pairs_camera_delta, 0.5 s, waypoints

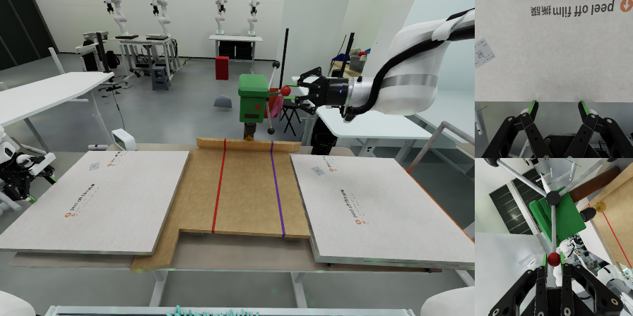R 154 -206 619, -93 -14 35, -4 97 26, 33. L -670 125 704, 21 77 60, -3 62 -79, 82. Camera 576, 3 -79 -62

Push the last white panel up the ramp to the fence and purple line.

R: rotation rx=+0.0 ry=+0.3 rz=+0.4 grip=-33 | L: position x=+40 y=-4 z=+0 rotation rx=-0.2 ry=+0.4 rz=-0.9
